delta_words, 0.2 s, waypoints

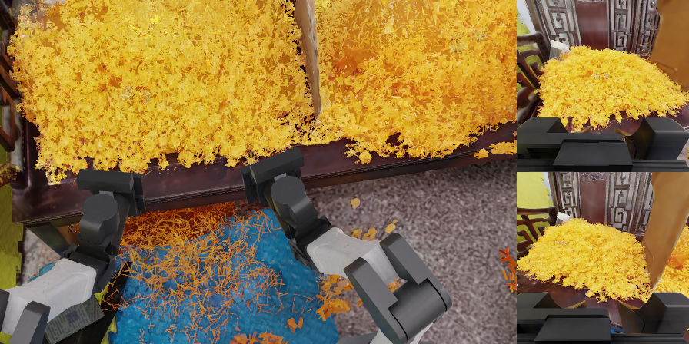R 6 1176 489, -37 30 88, 92 0 39, 61. L -258 1179 463, 7 32 95, 100 1 -8, 46. Camera 1562, 0 93 38, 100 0 0

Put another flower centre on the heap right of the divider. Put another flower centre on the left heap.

R right 3 down 16 near 3 tipnear 1 tipright 1 open 2 L right 1 down 15 near 2 tipnear 1 open 1
